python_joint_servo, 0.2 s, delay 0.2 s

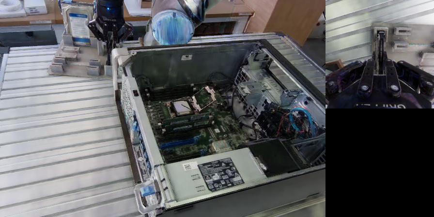R joints -15 -131 155 -115 -90 -90, 81 -209 76, 0 0 -100, -25 -97 0, 16. Camera 756 -303 520, -63 29 -72, 30 95 12
arm.servo_j([-0.270, -2.281, 2.709, -2.014, -1.575, -1.575])
arm.gripper.move(0.016)

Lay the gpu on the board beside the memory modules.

arm.servo_j([-0.269, -2.345, 2.629, -1.870, -1.575, -1.575])
arm.gripper.move(0.000)
